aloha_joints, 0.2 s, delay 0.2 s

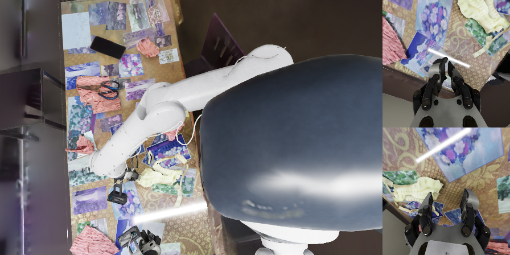R joints 8 -105 -68 -40 38 -38 37, 473 35 41, -9 24 -97, 97 -21 -14, 70. L joints 79 -45 -82 -113 35 -34 -76, 376 249 131, 26 -39 -88, -83 -56 0, 0. Camera 204 12 1002, 0 -20 -98, -100 2 0
[1.386, -0.791, -1.437, -1.974, 0.612, -0.586, -1.322, 0.00, 0.132, -1.834, -1.188, -0.697, 0.662, -0.664, 0.644, 0.58]

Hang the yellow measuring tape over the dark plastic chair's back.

[1.386, -0.791, -1.437, -1.974, 0.612, -0.586, -1.322, 0.00, 0.127, -1.833, -1.144, -0.716, 0.597, -0.654, 0.653, 0.58]
